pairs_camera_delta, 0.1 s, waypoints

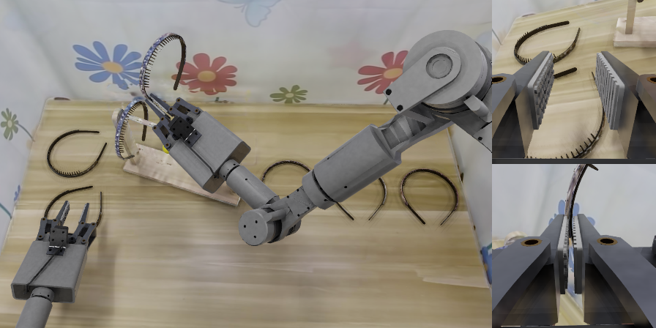R -161 -108 753, -67 -58 46, 65 -76 -1, 3. L -342 94 843, -6 -60 80, 98 13 17, 30. Camera 878, 0 -49 -87

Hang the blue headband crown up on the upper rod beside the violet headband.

R: position x=-24 y=+24 z=-11 rotation rx=+0.5 ry=-4.7 rz=-5.4 grip=-2 | L: position x=+2 y=-3 z=+0 rotation rx=-0.1 ry=+0.5 rz=-0.4 grip=+2
